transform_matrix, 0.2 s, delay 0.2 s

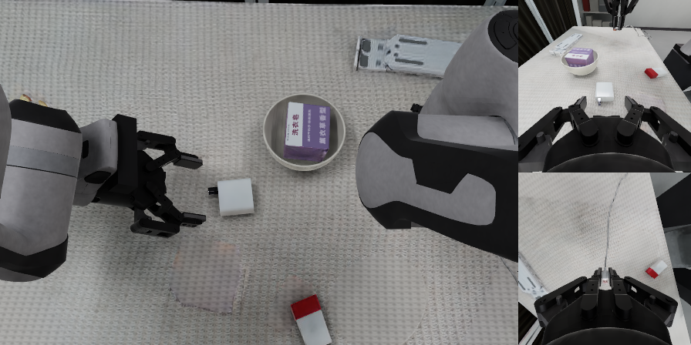R 394 -218 121, -2 6 -100, -89 46 4, 14. L 413 69 58, 7 -79 -61, -100 -10 1, 76. Camera 108 -22 859, 38 0 -92, 1 -100 0
right matrix: -0.459 -0.888 -0.016 0.394 -0.887 0.457 0.062 -0.218 -0.048 0.043 -0.998 0.121; gripper: 0.014
left matrix: 0.065 -0.995 0.075 0.413 -0.609 -0.099 -0.787 0.069 0.791 0.006 -0.612 0.058; gripper: 0.076

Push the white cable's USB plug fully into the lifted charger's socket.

right gripper: 0.000
left matrix: 0.060 -0.996 0.073 0.416 -0.615 -0.095 -0.783 0.067 0.786 0.002 -0.618 0.054
